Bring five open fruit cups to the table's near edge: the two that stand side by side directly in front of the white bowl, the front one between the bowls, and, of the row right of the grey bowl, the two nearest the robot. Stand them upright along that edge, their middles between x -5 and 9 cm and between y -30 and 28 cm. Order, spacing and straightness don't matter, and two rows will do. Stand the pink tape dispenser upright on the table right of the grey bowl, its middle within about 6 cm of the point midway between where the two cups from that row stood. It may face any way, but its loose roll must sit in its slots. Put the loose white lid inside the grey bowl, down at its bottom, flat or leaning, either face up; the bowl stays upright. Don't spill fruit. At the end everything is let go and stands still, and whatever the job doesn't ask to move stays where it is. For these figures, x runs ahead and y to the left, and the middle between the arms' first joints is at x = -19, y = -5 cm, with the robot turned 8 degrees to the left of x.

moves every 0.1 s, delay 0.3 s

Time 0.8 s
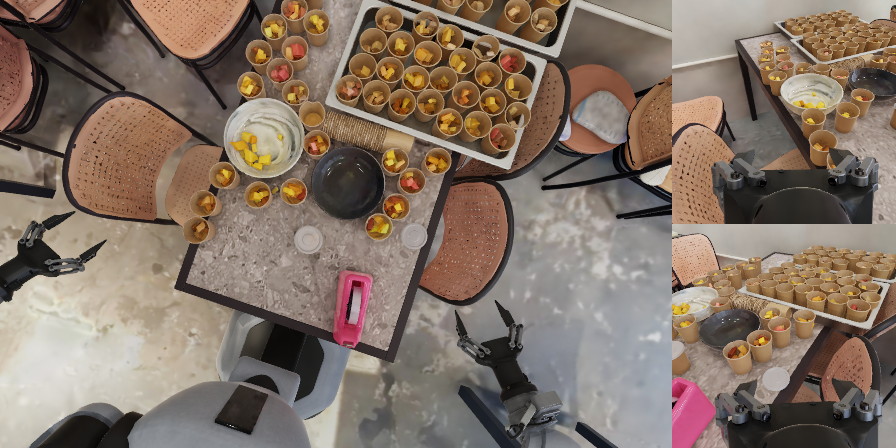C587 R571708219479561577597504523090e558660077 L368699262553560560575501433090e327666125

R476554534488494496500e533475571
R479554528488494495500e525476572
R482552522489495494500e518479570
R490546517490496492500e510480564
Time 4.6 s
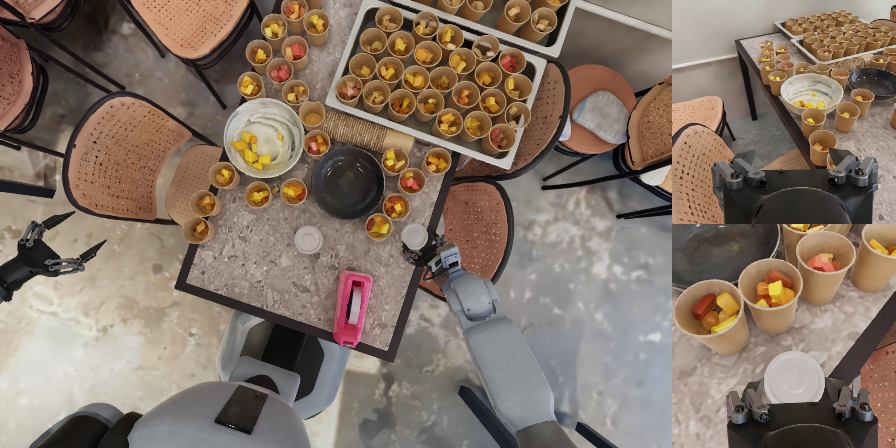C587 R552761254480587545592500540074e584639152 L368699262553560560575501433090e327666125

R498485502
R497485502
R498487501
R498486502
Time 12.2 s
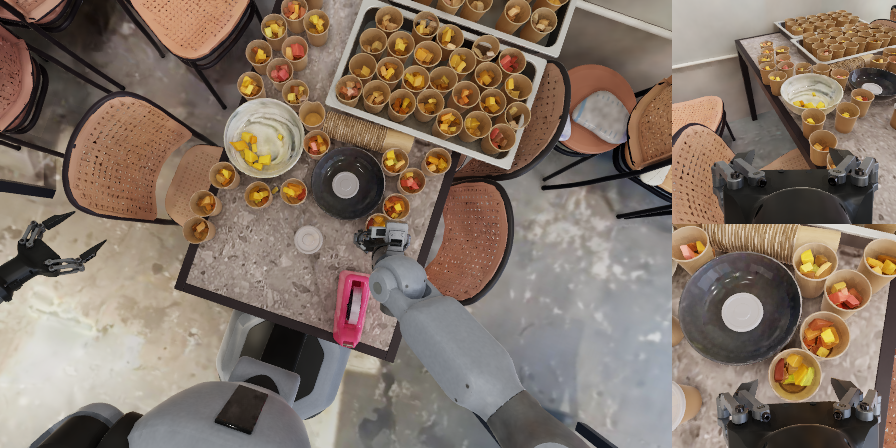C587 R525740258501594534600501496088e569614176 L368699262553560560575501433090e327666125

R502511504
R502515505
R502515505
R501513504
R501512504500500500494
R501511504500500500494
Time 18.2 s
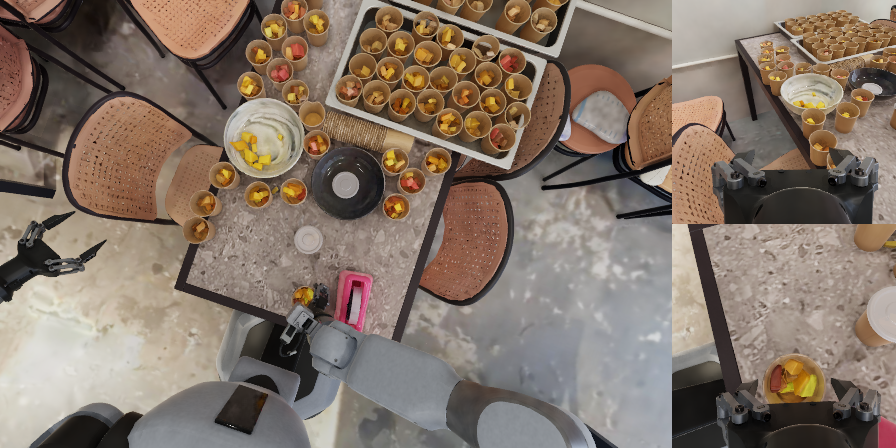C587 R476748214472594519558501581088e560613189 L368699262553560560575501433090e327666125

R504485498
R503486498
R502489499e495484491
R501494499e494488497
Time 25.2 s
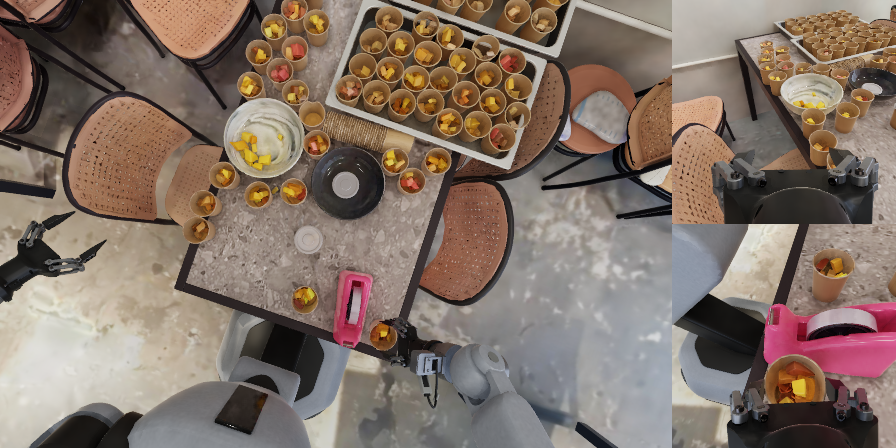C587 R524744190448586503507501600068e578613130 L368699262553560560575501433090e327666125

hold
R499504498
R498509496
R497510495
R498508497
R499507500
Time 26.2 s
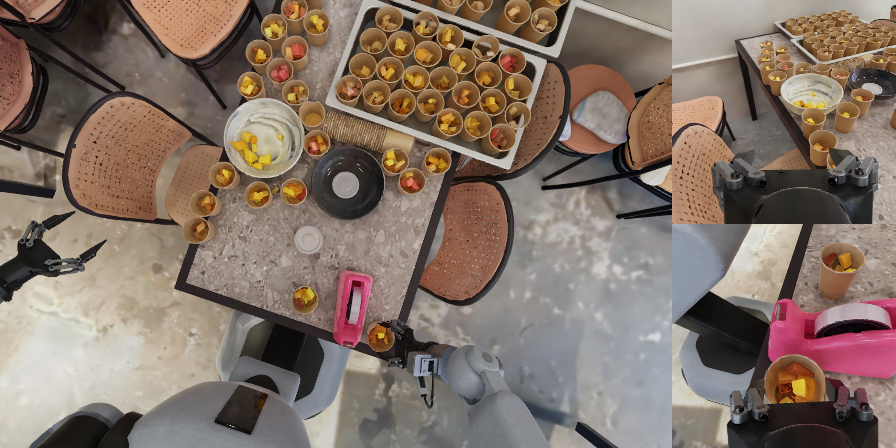C587 R523748188448586503507501600070e579616130 L368699262553560560575501433090e327666125

R504494501
R507490500
R509488500
R510488500
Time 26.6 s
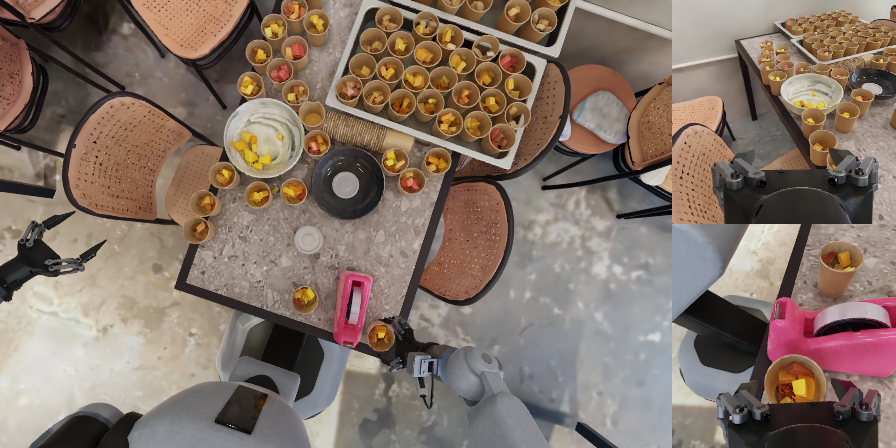C587 R523748188449586503507500600088e579616129 L368699262553560560575501433090e327666125

R510487501
R507492501
R504498501
hold
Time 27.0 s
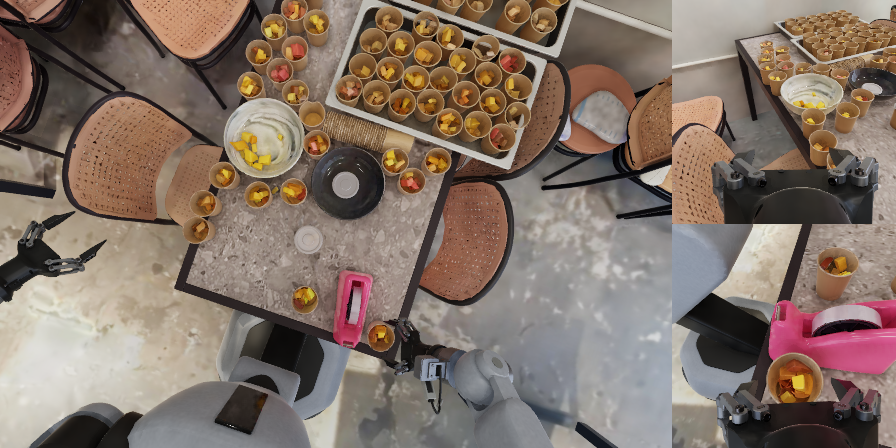C587 R526743188448585503507500600088e577611128 L368699262553560560575501433090e327666125

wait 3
R501498501500498499500e499497503
R502495504502491495500e497491509
R502490510505481490500e493483517
R498485515508472487500e489477526
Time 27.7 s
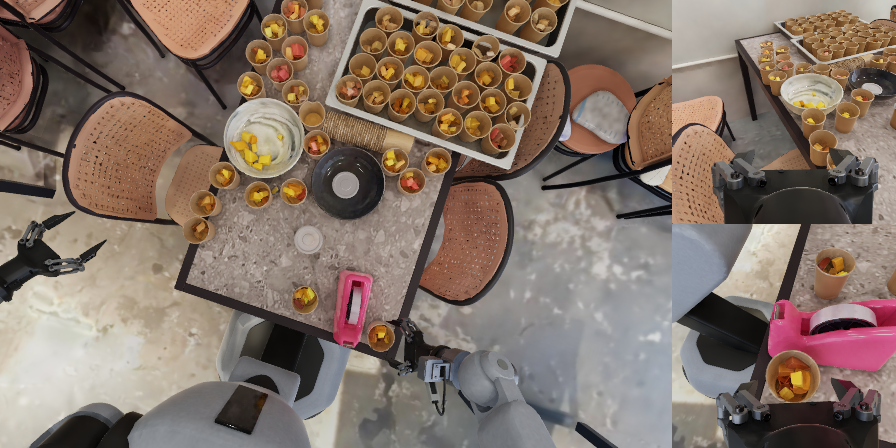C587 R527742188449586503507500600088e575609128 L368699262553560560575501433090e327666125

R493482519509465485500e485473533
R487482522509460484500e481473539
R479483523509456485500e479475544
R472485521509455486500e476477545
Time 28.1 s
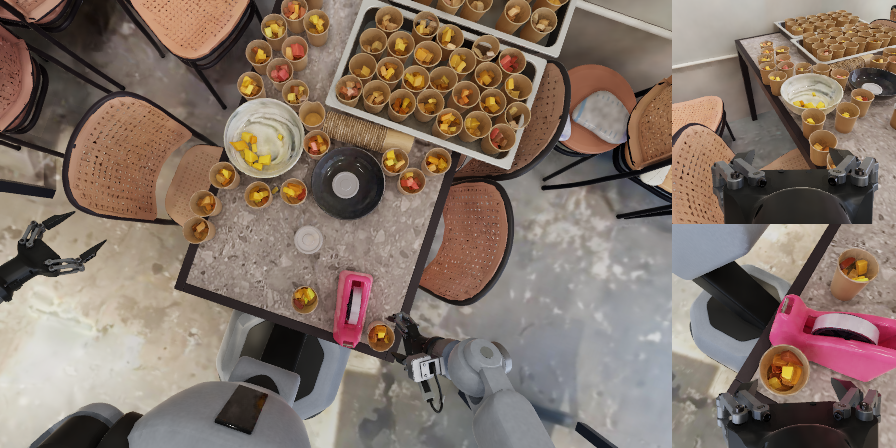C587 R529738192463593497476494597088e572602136 L368699262553560560575501433090e327666125

R465488519508455488500e475481544
R461492515507458490500e476487542
R463495511506464493500e479491536
R468496505504472496500e483494527
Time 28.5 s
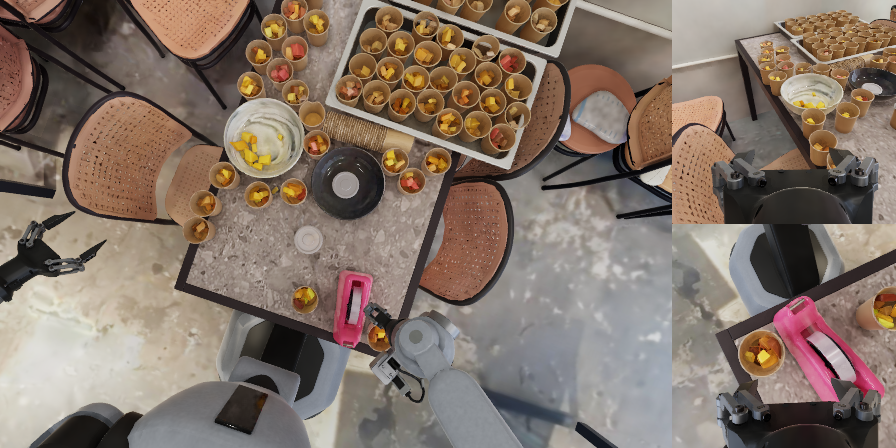C587 R524732201486599494428494569088e565593151 L368699262553560560575501433090e327666125

R479498502502483498500e489497516
R490499500501493499500e496500507
R497500499
hold
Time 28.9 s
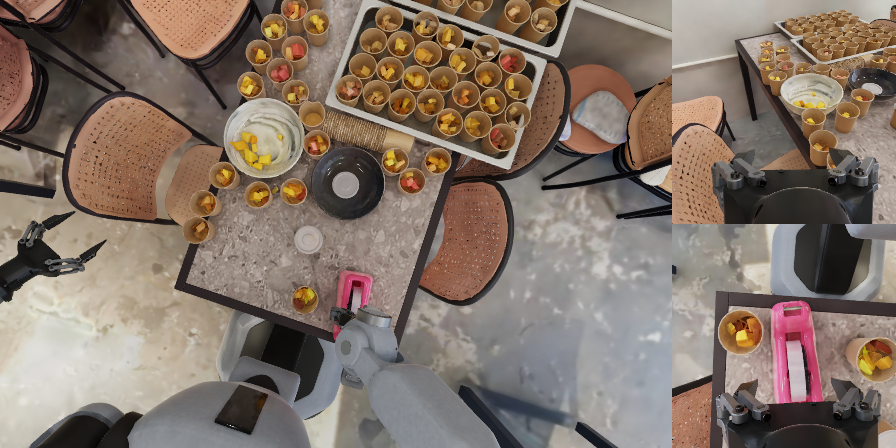C587 R510729207500600499402500522088e556588166 L368699262553560560575501433090e327666125

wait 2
R499506500
R499512500
R500515498
R501515499
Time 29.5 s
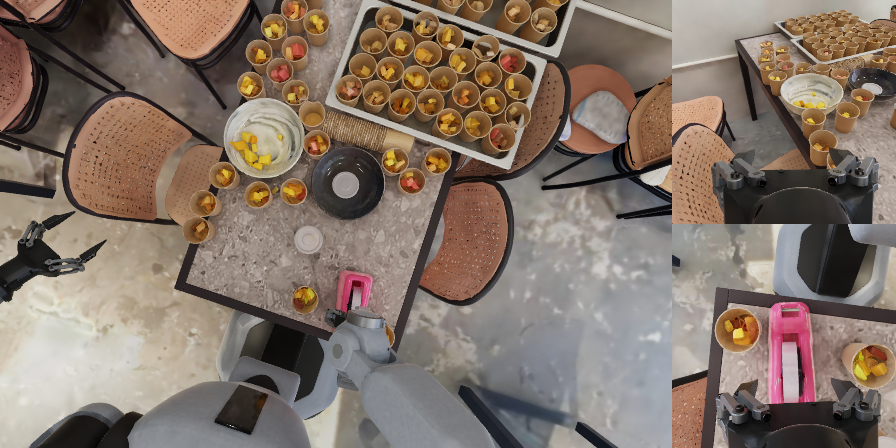C587 R508729206501600500402501518088e555589168 L368699262553560560575501433090e327666125

R501515499
R500515499
R500515499
R501515500499499500500
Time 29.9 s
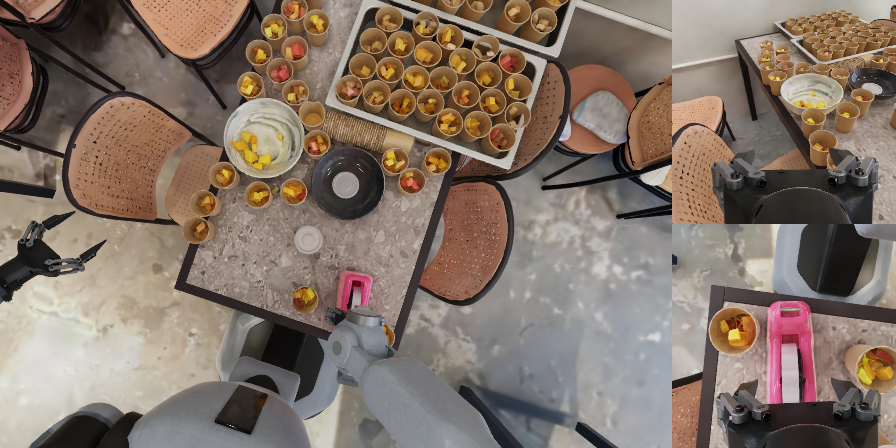C587 R508735206501600500402501518088e556592172 L368699262553560560575501433090e327666125

R501515500
R501515500
R501515499
R501515499
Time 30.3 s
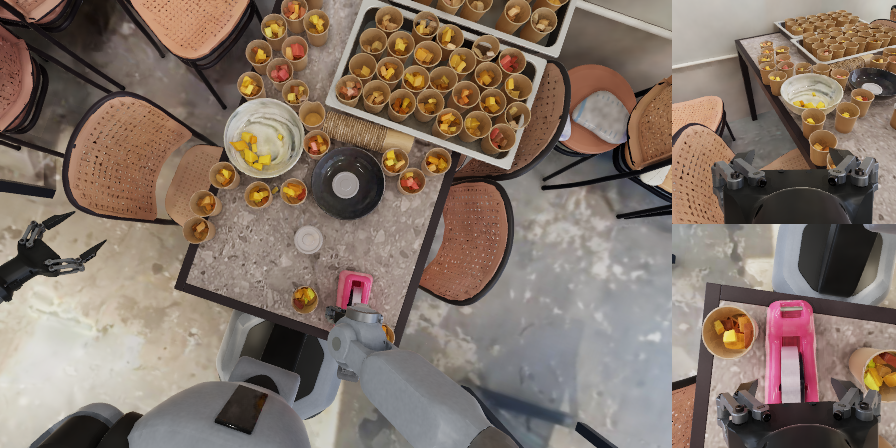C587 R508741206501600500401501517088e556595177 L368699262553560560575501433090e327666125

R500514499
R500513500
R501510500
R501507500
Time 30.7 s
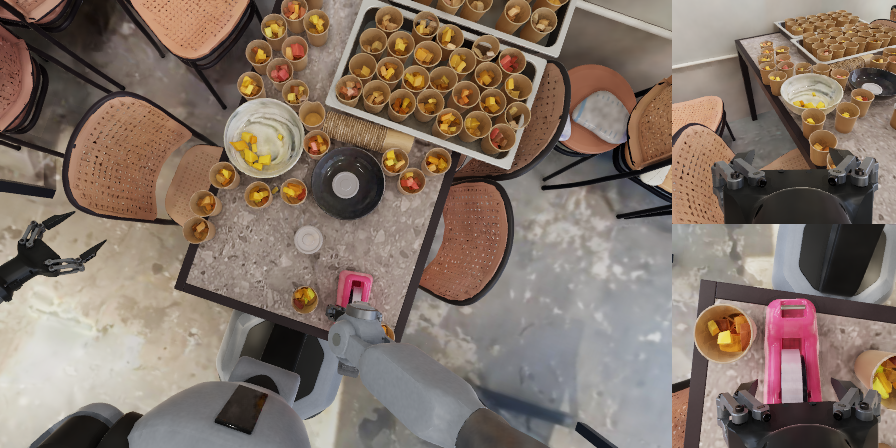C587 R508747206501600500401501517088e556599182 L368699262553560560575501433090e327666125

R501506500
R501504500500499500463
R501502500500499500463
R500501500500500500472
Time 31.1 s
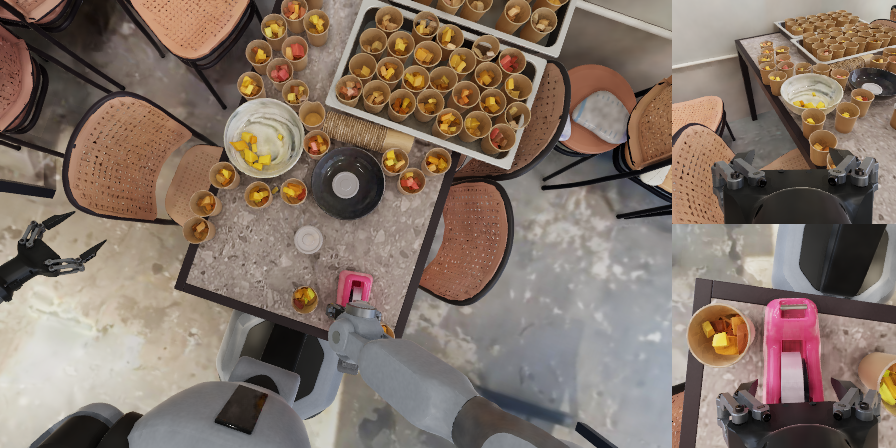C587 R508750206501600499401501517088e556602185 L368699262553560560575501433090e327666125

R500500500500500500481
R500500500500500500481
R500500500500500500481
R500498500
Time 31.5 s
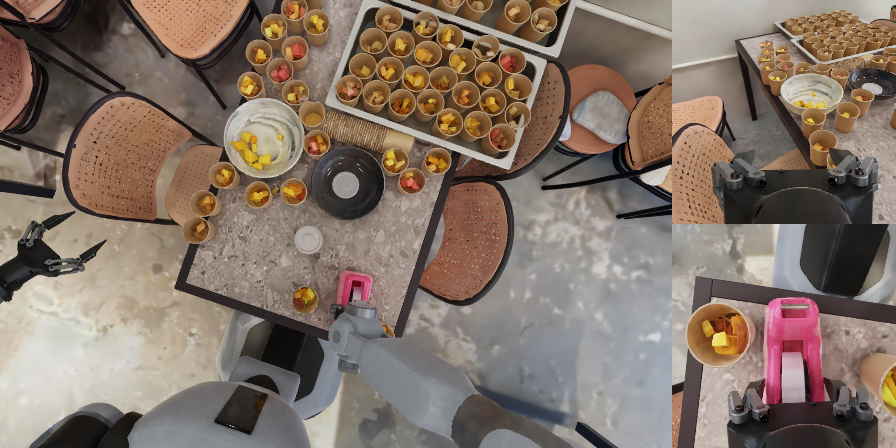C587 R509751206501600500401501516071e556602185 L368699262553560560575501433090e327666125

R500496500
R500492505
R499489510
R499488515
R499487515
R500487515
R500491512
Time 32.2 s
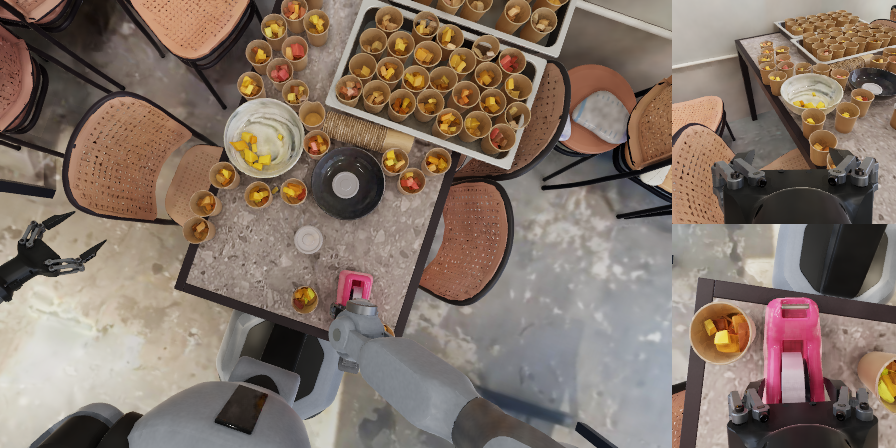C587 R509749206500600498401501516071e556601184 L368699262553560560575501433090e327666125

R500495508
R499497503
R499497502
R499497503
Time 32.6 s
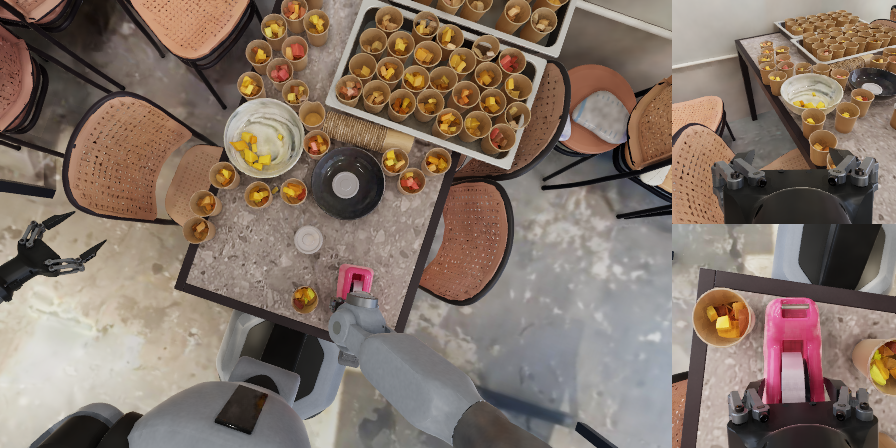C587 R509745211501600499401501516071e555599183 L368699262553560560575501433090e327666125

R499498502
R499499502
hold
hold
hold
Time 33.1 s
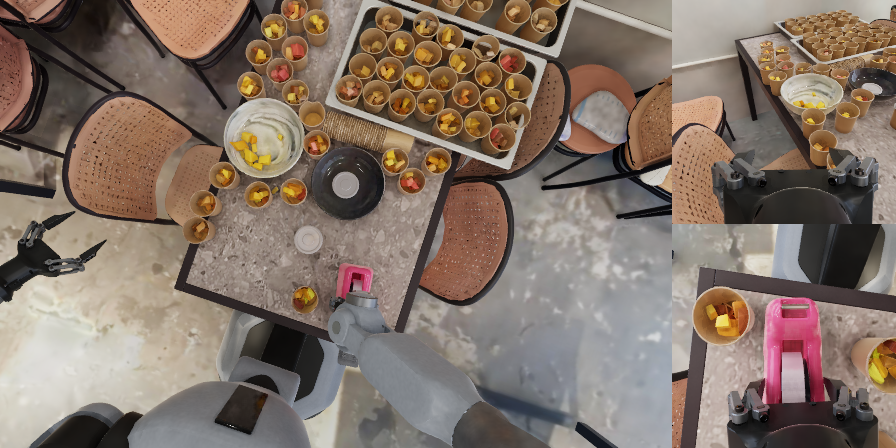C587 R508745211501600499401501516071e555599183 L368699262553560560575501433090e327666125

R503500508501503500490e501502500
R510501528503511499490e505508503
R520503553505522498490e509517506
R529503571505532498490e512525509
R537502575504538499490e514529509
R542502570503541501490e515531507
R542502558501541502490e514531505
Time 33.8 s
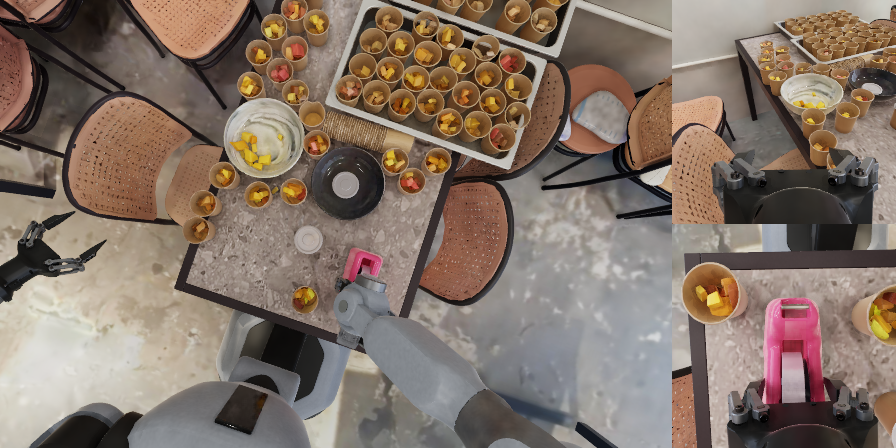C587 R512745221502600502405502531071e556601184 L368699262553560560575501433090e327666125

R538502544499537503490e512528504
R529501531498529504490e509523503
R519500518499518503490e506514501
R509500509500508501490e503506500
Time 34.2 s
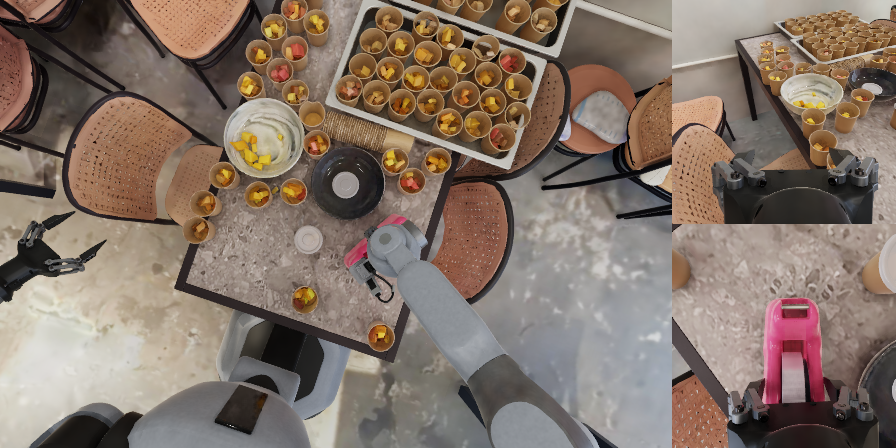C587 R529746248503600501442501582071e562614187 L368699262553560560575501433090e327666125

R502500503
hold
hold
hold
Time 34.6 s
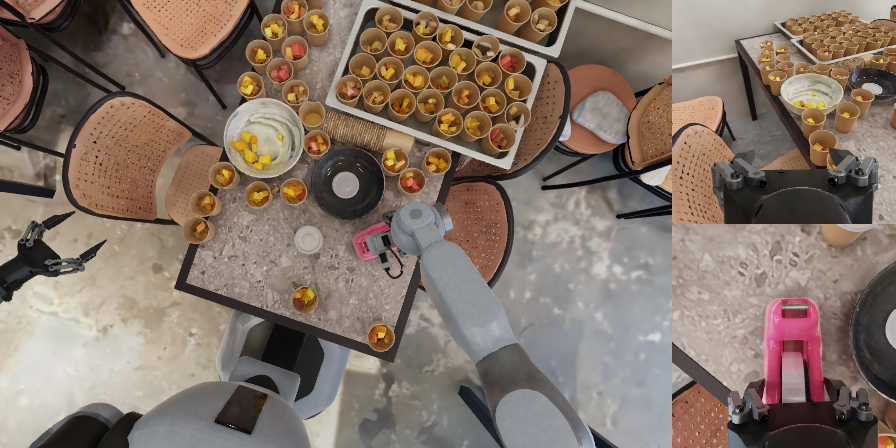C587 R535746254500600499461501592071e564619188 L368699262553560560575501433090e327666125

R498503505
R496506510
R495507513
R495506513
R497506507
R499507502
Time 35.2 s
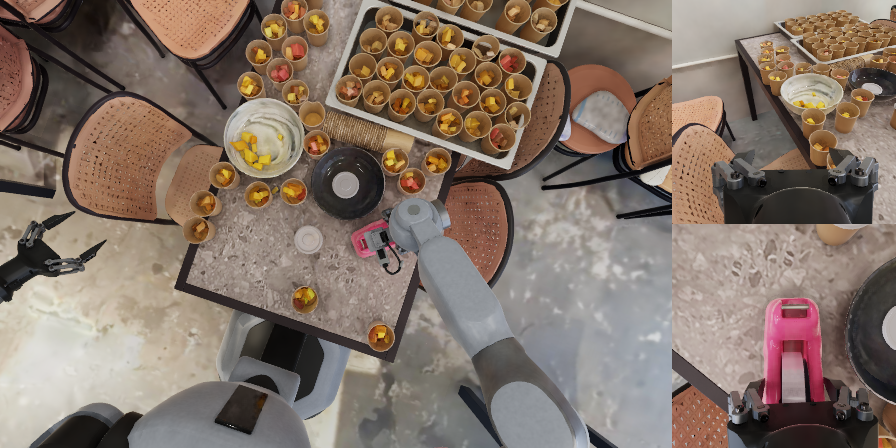C587 R535748256500600499462501592071e563621189 L368699262553560560575501433090e327666125

R500505500500500500519
R500502500500499500519
R501500500500499500516
R501501498499500500505
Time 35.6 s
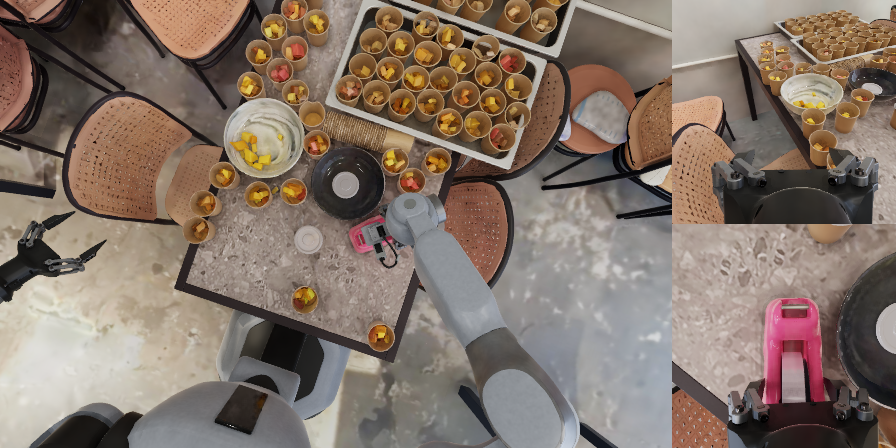C587 R533750259500600499462501592072e561623192 L368699262553560560575501433090e327666125

R501496498
R501491497
R500488498
R500488496
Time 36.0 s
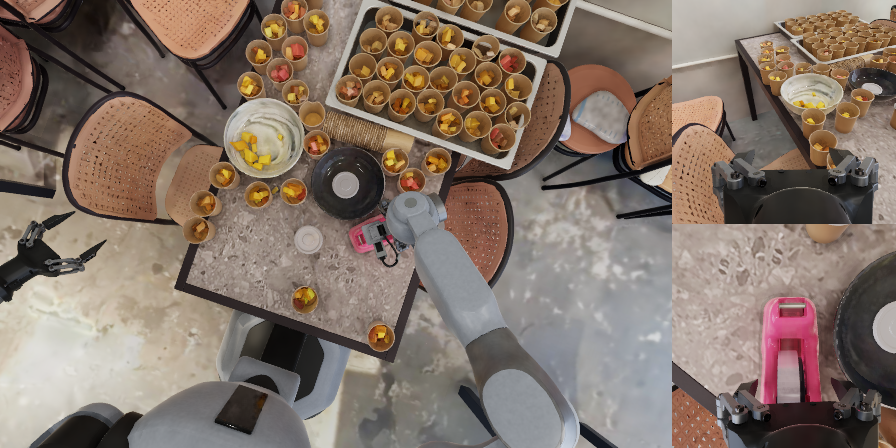C587 R533749260500600500462500592088e561622192 L368699262553560560575501433090e327666125

R500488496
R500488496
R500491497
R501491497
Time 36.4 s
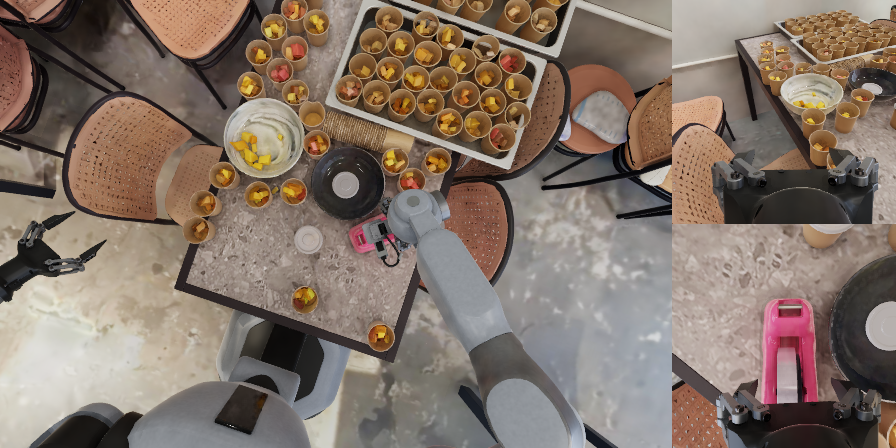C587 R533744260500600500462500592088e561619191 L368699262553560560575501433090e327666125

R501490496
R501488496
R500488496
R500488497
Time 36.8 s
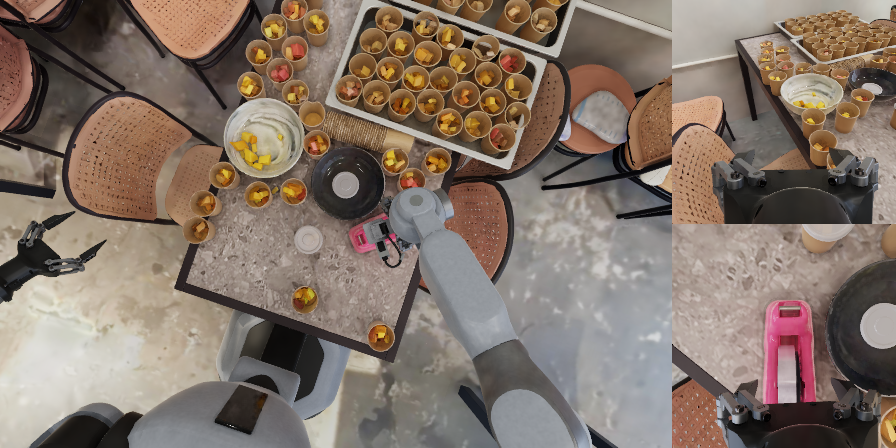C587 R533739260500600500462500592088e562617189 L368699262553560560575501433090e327666125

R500488497
R501492497
R501498497
R500502496
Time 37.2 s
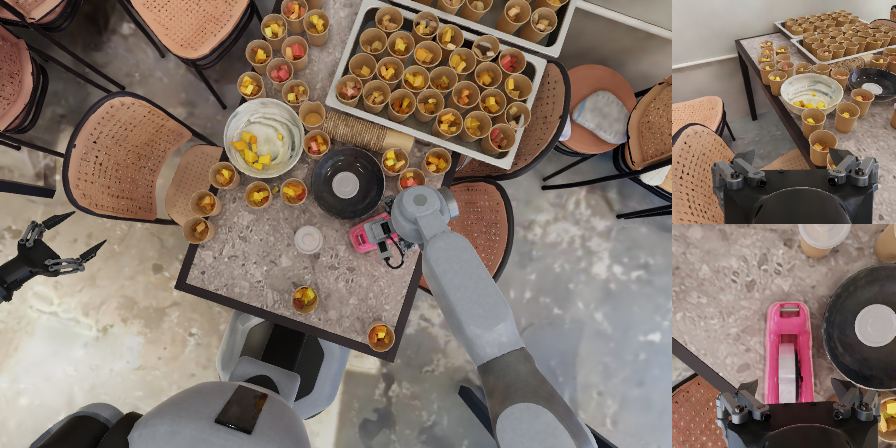C587 R533733260500600500462500592088e562614187 L368699262553560560575501433090e327666125

R500503496
R501503496
R501503496
R501503496
R501503497
R501502498
R500502498
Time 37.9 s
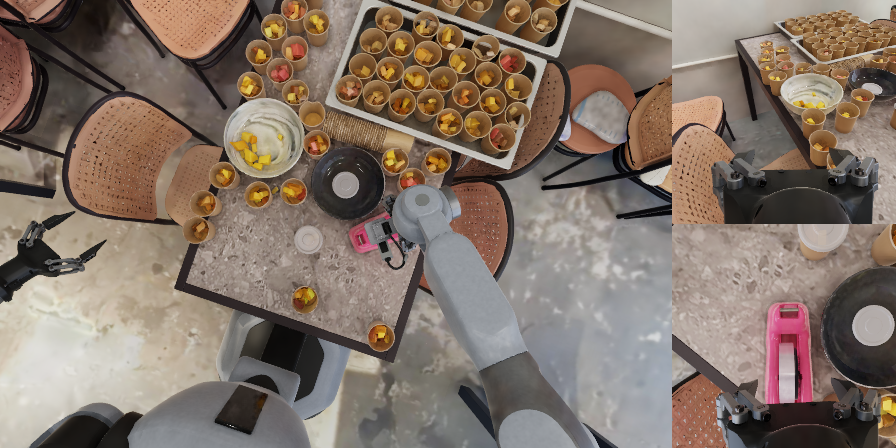C587 R533730260500600500462500592088e562613186 L368699262553560560575501433090e327666125

hold
hold
hold
hold
